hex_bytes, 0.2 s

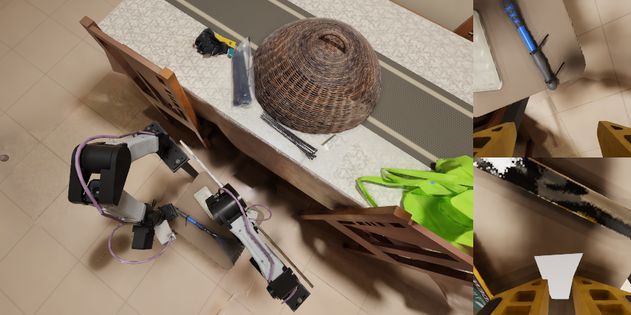R 37 1103 -75, -1 100 -2, 94 0 -35, 17. L -286 919 -21, 4 100 -6, -85 0 -53, 59. Camera 809, 0 97 24, 100 0 0

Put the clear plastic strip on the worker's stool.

8087F47FE808805800D558008008008008008005DC
